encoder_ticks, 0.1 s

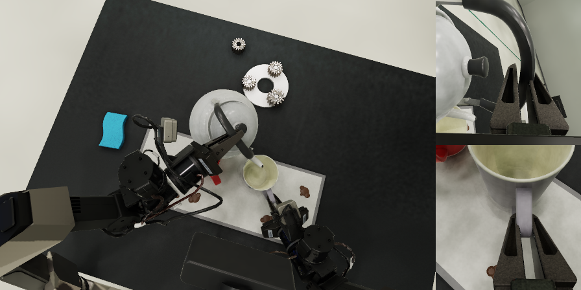R joints 42 88 -28 -51 -14 -17, 330 -92 77, 63 52 -58, 64 -77 0, 12. L joints -50 86 -52 -59 12 -42, 415 47 292, 84 -54 -3, -24 -41 88, 11. Camera 285 39 810, 19 6 -98, 29 -96 0
2525,3050,1734,1465,1891,1850,12,1477,3023,1460,1381,2190,1569,11

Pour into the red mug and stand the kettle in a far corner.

2525,3050,1734,1465,1891,1850,0,1453,3041,1466,1355,2194,1619,0
